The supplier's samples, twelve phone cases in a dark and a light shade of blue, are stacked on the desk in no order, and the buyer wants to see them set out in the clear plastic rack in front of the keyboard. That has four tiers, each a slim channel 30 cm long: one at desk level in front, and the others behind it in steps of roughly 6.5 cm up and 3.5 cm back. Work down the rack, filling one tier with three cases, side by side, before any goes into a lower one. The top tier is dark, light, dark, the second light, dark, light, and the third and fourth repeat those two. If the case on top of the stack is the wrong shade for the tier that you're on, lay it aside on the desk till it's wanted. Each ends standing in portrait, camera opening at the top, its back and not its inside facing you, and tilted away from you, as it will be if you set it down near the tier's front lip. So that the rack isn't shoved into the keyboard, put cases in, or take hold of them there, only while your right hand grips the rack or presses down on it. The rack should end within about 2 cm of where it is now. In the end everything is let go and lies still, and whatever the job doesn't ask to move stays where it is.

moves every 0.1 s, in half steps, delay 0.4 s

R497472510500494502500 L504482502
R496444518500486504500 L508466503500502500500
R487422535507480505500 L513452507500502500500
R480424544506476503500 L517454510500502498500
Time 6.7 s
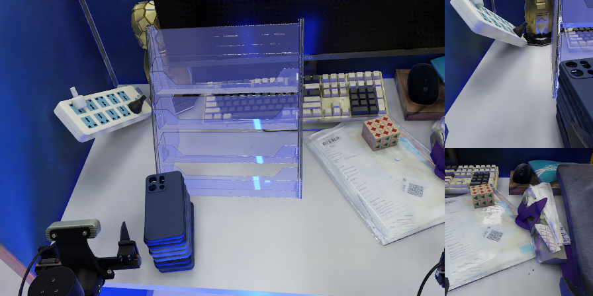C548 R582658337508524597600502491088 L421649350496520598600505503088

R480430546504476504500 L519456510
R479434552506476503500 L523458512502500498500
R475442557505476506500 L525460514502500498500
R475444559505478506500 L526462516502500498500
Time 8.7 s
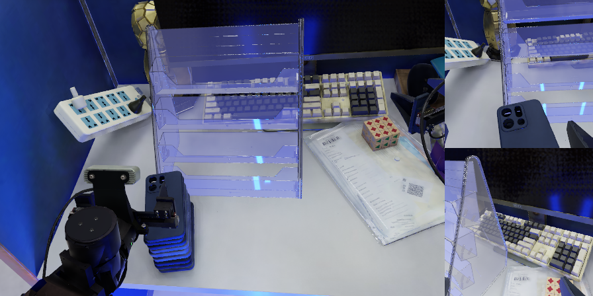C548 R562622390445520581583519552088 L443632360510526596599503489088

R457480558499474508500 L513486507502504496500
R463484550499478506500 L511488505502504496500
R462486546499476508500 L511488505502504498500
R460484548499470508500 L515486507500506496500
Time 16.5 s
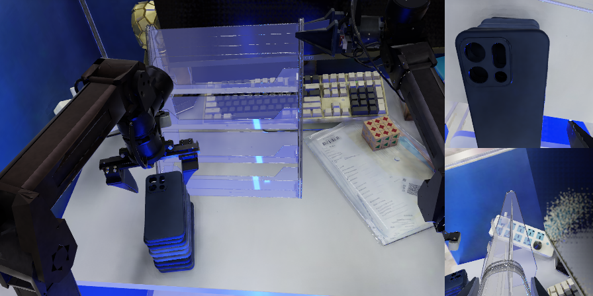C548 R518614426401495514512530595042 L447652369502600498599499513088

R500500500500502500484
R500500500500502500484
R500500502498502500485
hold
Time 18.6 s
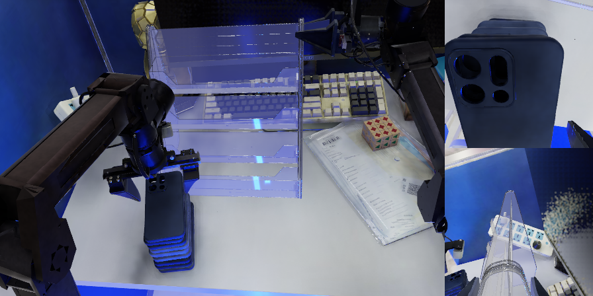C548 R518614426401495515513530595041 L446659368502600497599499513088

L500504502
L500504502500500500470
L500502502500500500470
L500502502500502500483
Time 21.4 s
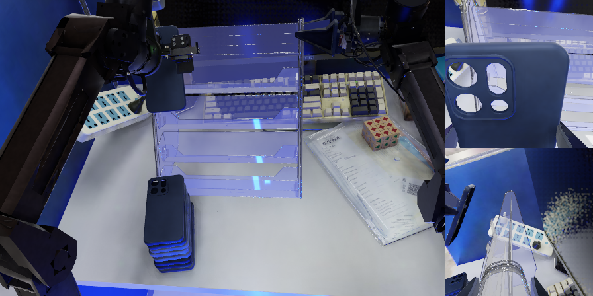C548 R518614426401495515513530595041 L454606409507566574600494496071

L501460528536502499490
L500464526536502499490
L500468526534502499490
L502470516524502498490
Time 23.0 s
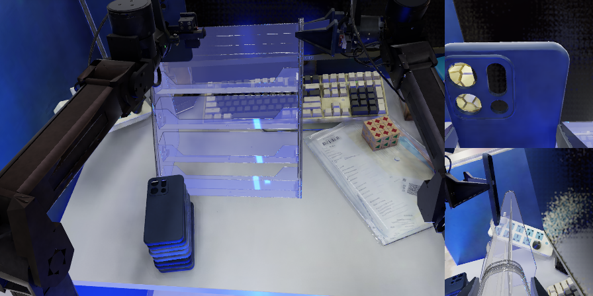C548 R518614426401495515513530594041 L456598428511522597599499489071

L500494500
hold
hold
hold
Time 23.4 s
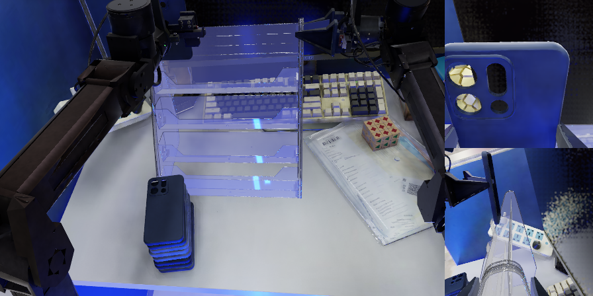C548 R518614426401495515513530594041 L456597428512520597599499489071

hold
L500526502494500501490
L500552504490500501490
L502546504490500501490
L502544504492500499490
L500542502492500499490
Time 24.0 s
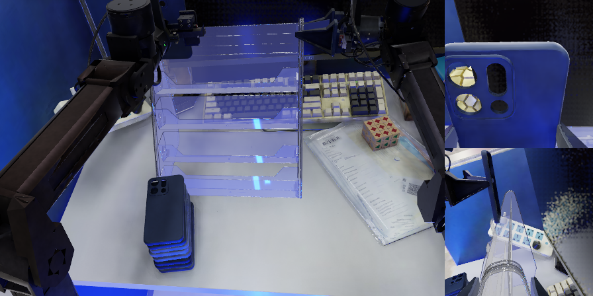C548 R518614426401495515513530594041 L456597428511520597599499489071

L500546504492500499490
L502534504494502499490
L502528504494502499490
L502524504
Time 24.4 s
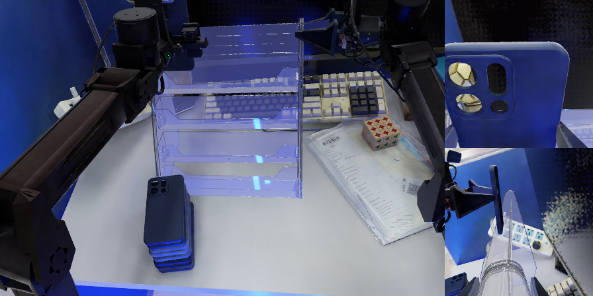C548 R518614426401495515513530594041 L456603429511524596599499489071

L500524502496500498490
L500524502494500499490
L500518502
L500518502
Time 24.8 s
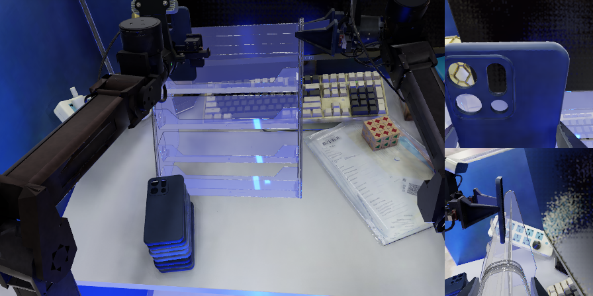C548 R518614426401495515513530594041 L457610429511529595599499489071

L500522502496500498490
L500516502
L500510502
L500506502498500498514
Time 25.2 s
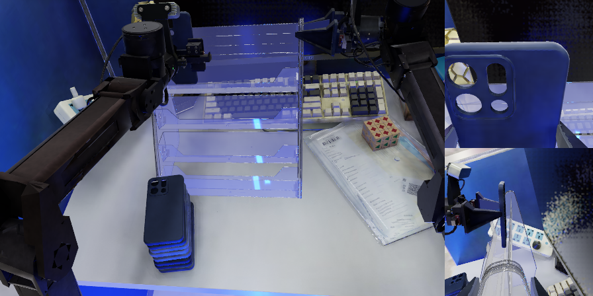C548 R518614426401495515513530594041 L457613429511530595599499489071

L500506502498500498509
L500506500498500498506
L500504500
L500504500
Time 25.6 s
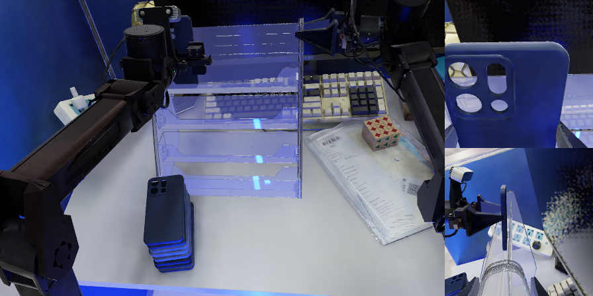C548 R518614426401495515513530594041 L457615429511531594599499489072

L500504500
hold
hold
hold
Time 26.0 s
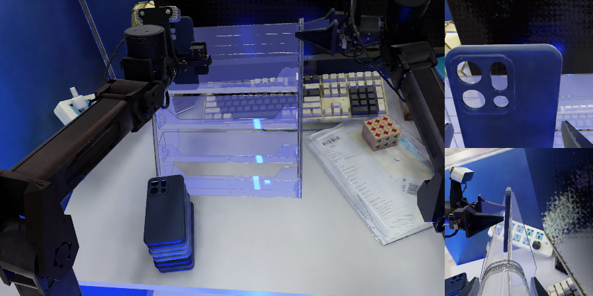C548 R518614426401495515513530594041 L457615430511532594599498489080

hold
hold
hold
L499492486492500501500
L497484472482498500500
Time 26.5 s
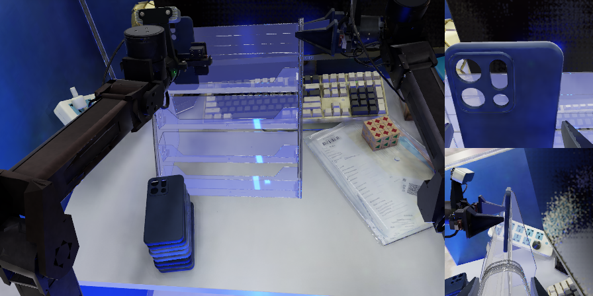C548 R518614426401495515513530594041 L457616430511532594599498489080

L493486444472496501508
L491490425466494499508
L492498438472496501505
L488516439474496500500
L488528433472494501500
L487528427470494501500
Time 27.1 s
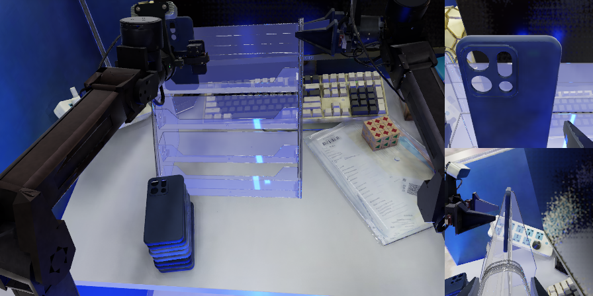C548 R518614426401495515513530594041 L456614424510544589599497490085

L489536429470494501500
L487544427468494501500
L487544431470496501500
L488548433470496501500
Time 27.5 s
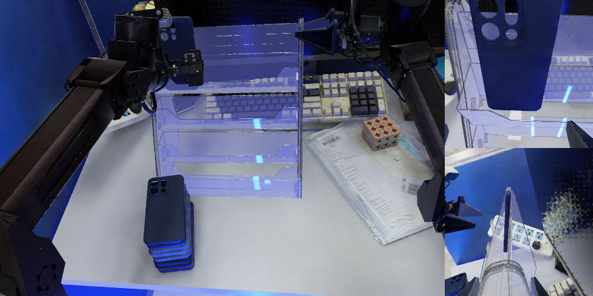C548 R518614426401495515513530594041 L454616412508558581600495494087

L490552433470496501500
L490552435470496501500
L490552437470496501500
L490554437470496501500
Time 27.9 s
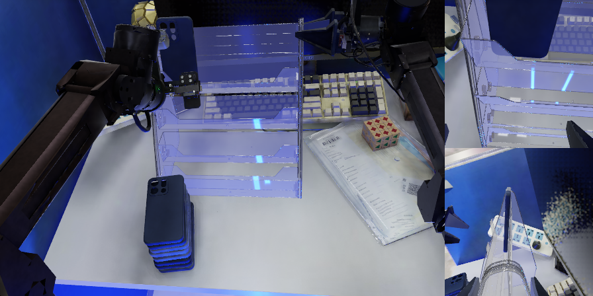C548 R518614426401495515513530594041 L452624400506572569600494498087

L490554439470496501500
L490554439466496501500
L490554441464494499500
L491544453470496501500
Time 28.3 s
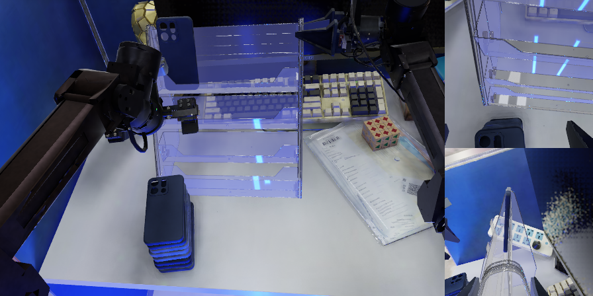C548 R518614426401495515513530594041 L450634389504584554600494501087

L492544459466496501500
L492540463464496501500
L493530469472496501500
L493524473472496501500
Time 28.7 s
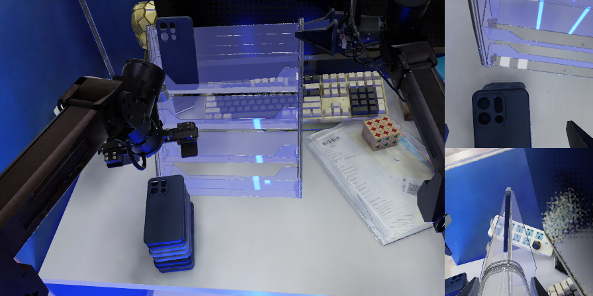C548 R518614426401495515513530594041 L448643380503593537600494505087

L496520476472496501500
L496524474470496501500
L496514478480498502500
L496512482486498501500
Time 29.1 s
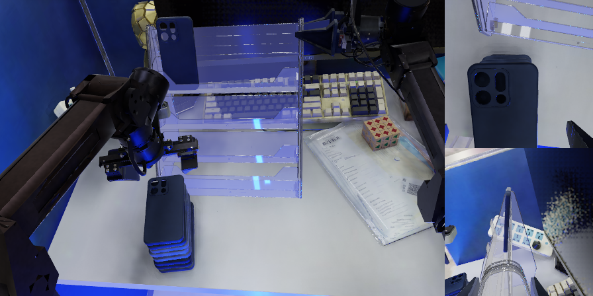C548 R518614426401495515513530594041 L447650374503598520600495508087

L496512484488498501500
L495516484486498501500
L495516484486498501500
L496516484486500501500
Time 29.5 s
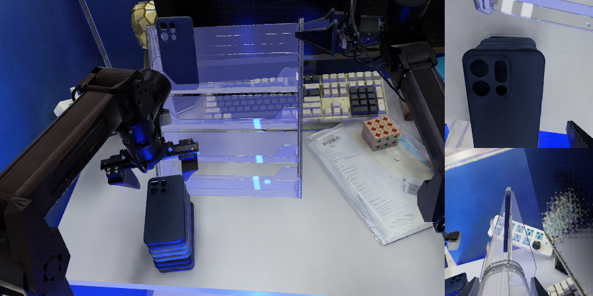C548 R518614426401495515513530594041 L447653372503600507599497511087

L497510486490500501500
L497504490494500503500
L497502492
L497502490
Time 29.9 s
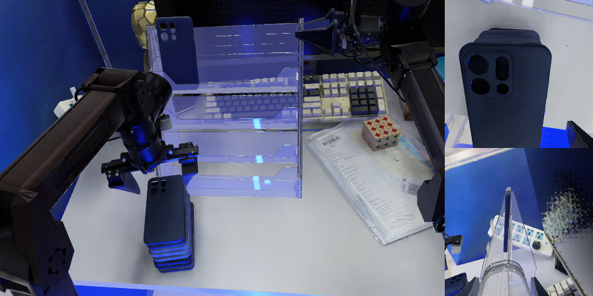C548 R518614426401495515513530594041 L447656370503600501599497512087

L497502490
L495502490
L495502492
L498502496
hold
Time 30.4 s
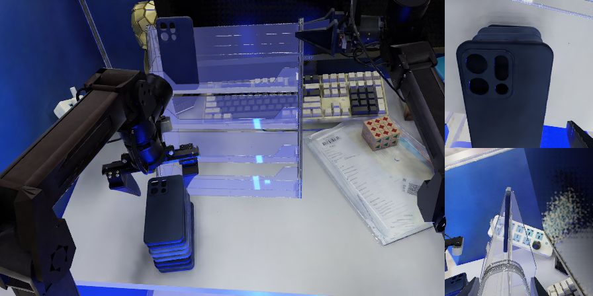C548 R518614426401495515513530594041 L447657370503600499599497512087

hold
hold
L500512498500506500500
L500522496500512500500
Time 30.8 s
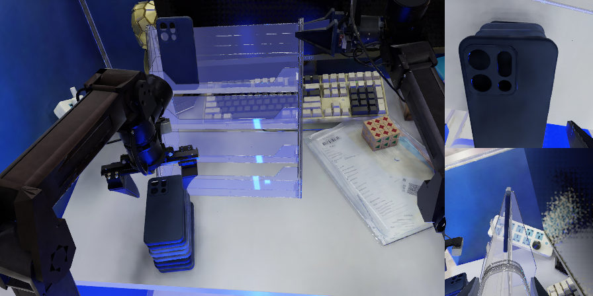C548 R518614426401495515513530594041 L446657369502600498599498512087

L502518500502512498500
L503512506504506498500
L503510506
L502510504
L502510504
L505510506
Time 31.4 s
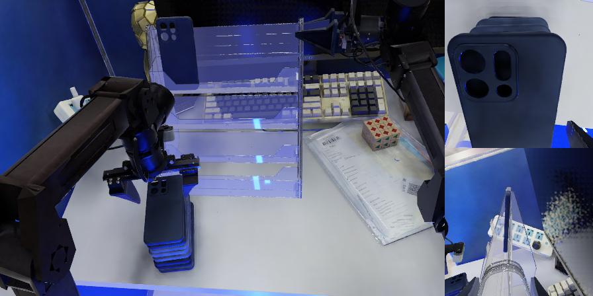C548 R518614426401495515513530594041 L446661368501600496600499508087

L505508506
L503506506
L502502504
L502500504
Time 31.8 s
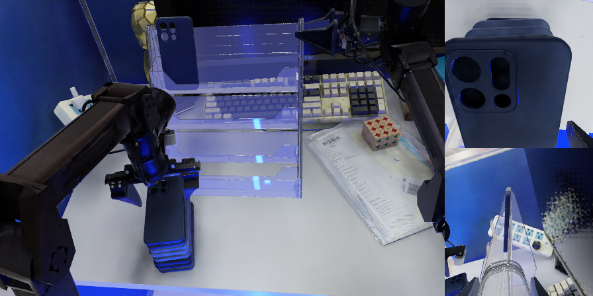C548 R518614426401495515513530594041 L446663368501600496600499508087

L502498504502502498471
L502498504502502498471
L504498504502502498483
L504498504502502498488
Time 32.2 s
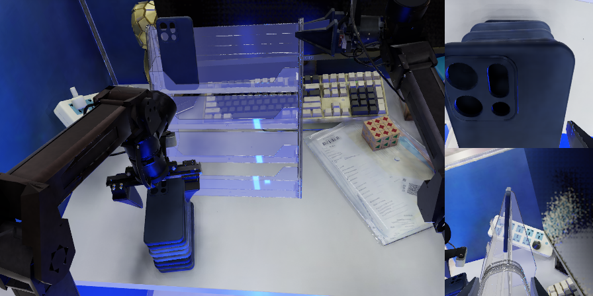C548 R518614426401495515513530594041 L446665368501600496600499508087

L502498504502502500488
L502498504502500500488
L502484504
L505468506
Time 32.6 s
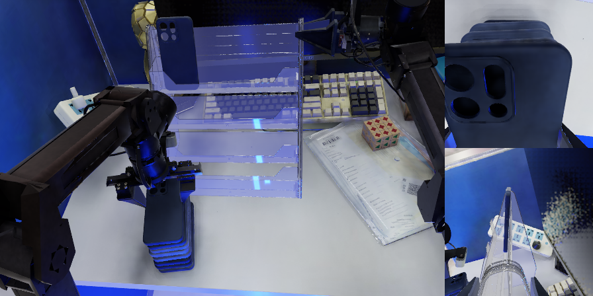C548 R518614426401495515513530594041 L446665368501600496600499507071

L513450511508500499490
L519440514514502501490
L530430523526502502490
L535420531536502503490
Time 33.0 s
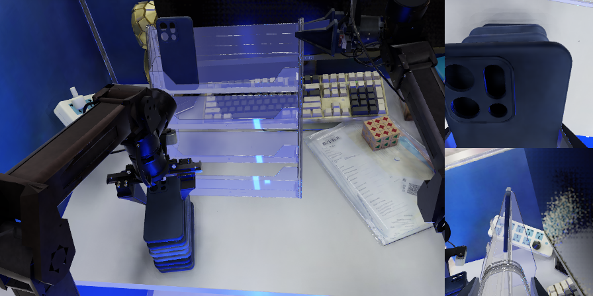C548 R518614426401495515513530594041 L447663369502600498600498507071

L540420538540500500490
L541422546542500500490
L543426550542500500490
L545424552544500500490
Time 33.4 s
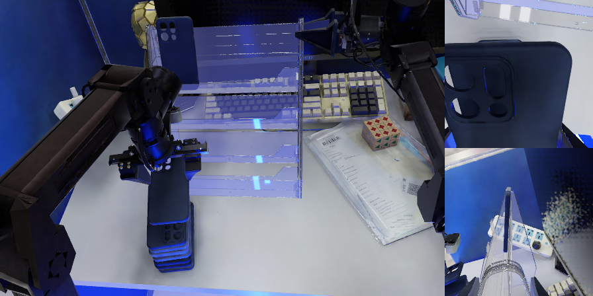C548 R518614426401495515513530594041 L452651374503599511600497504071

L547426554544500500490
L547426556546500500490
L548428558546500500490
L550430560546500500490
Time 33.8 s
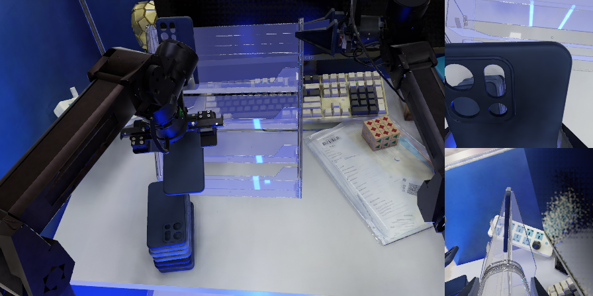C548 R518614426401495515513530594041 L461636382504593536600496500071

L552430561546500500490
L552430563546500500490
L552430565546502500490
L554430565546502500490
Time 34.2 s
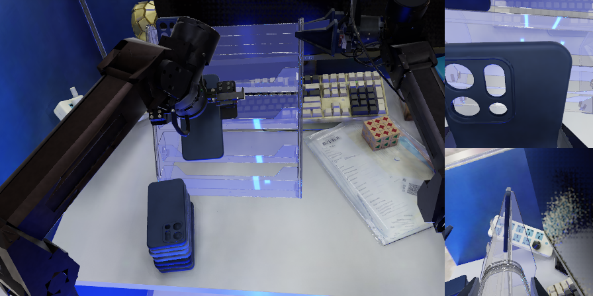C548 R518614426401495515513530594041 L471621391506580560600495497071

L557430567548502499490
L557432569548502499490
L552440565546500498490
L546448560544500498490
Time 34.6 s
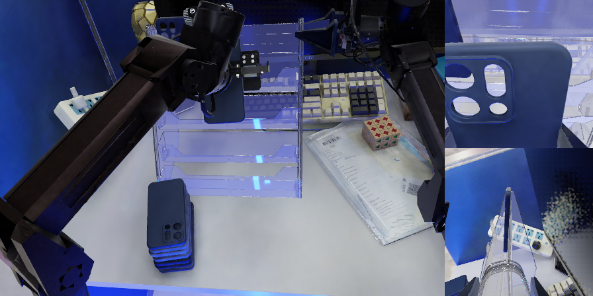C548 R518614426401495515513530594041 L481609401508561579600496493071

L532460541534500497490
L523468536528500497490
L522476536524500498490
L519484528518500498490
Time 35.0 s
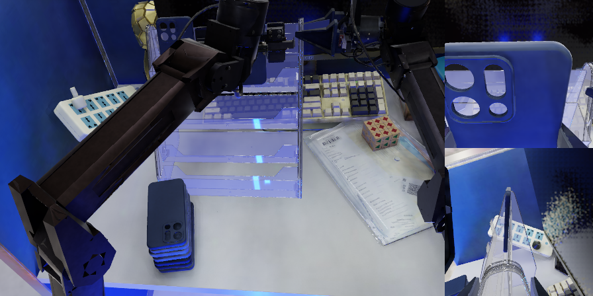C548 R518614426401495515513530594041 L492599412510538592599498490071

L516486523512500499490
L512484521508498497490
L510490521506498497490
L505496514
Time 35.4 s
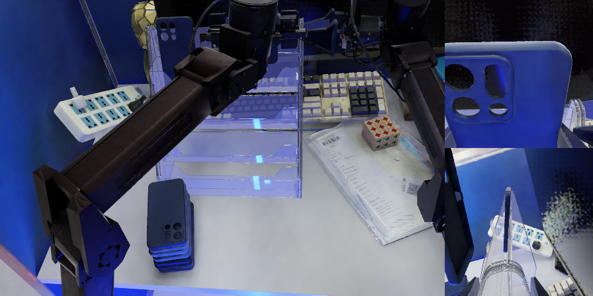C548 R518614426401495515513530594041 L498596419512524596599500488071

L503500510
L501500510
L501502514
L501502514
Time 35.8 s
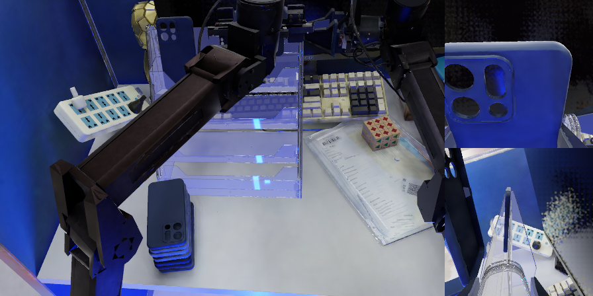C548 R518614426401495515513530594041 L500595422512521597599500488071

L503500514
L503494508
L500492504
L500488502
